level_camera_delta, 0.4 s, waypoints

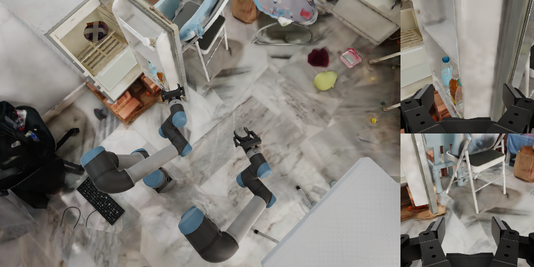R 235 1175 329, -30 42 86, 94 1 33, 54. L -176 1141 596, -25 40 88, 96 -1 28, 78. Camera 1843, 0 97 26, 100 0 0

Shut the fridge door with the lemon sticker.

R500500500500500500501 L578447593504469502501
